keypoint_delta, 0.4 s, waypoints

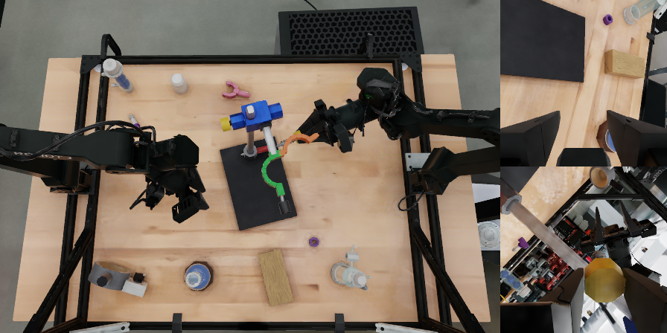R 109 757 235, -92 18 -35, 12 -72 -68, 26. L -112 791 100, 52 78 -34, 24 -52 -82, 46. Camera 949, -1 98 21, 100 1 0

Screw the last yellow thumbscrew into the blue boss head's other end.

R526435523491445505489496532 L500500500501498496499502504
